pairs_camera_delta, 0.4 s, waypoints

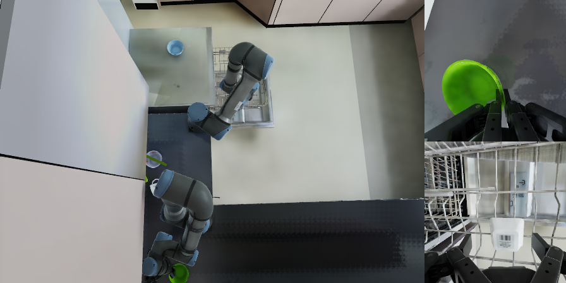R 211 -319 1956, -22 18 96, 97 0 22, 86. L -221 701 1397, 22 44 87, -60 -64 47, 6. Camera 2418, 0 -20 -98

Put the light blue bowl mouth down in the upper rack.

R: position x=+0 y=-4 z=-22 rotation rx=+0.0 ry=-0.1 rz=-0.1 grip=-59 | L: position x=+0 y=-3 z=-20 grip=-5
